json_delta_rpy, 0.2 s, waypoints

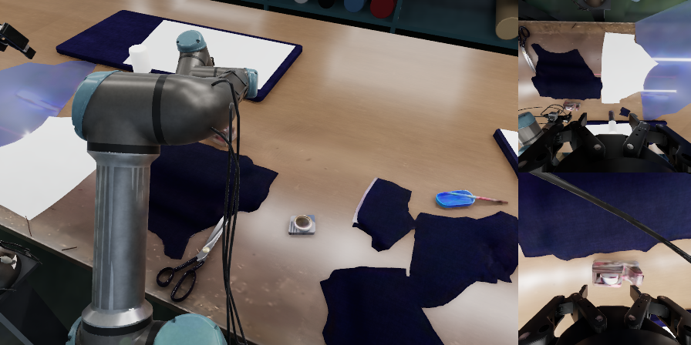R 724 45 105, 30 -4 -95, 16 99 1, 88. L 369 373 424, 48 0 -88, 0 100 0, 87. Camera -174 -508 862, 65 29 -70, 41 -91 0

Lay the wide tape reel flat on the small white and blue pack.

{"right": {"position": {"x": 0.3, "y": 7.3, "z": -6.3}, "rotation": {"roll": 0.3, "pitch": 0.1, "yaw": 0.4}}}
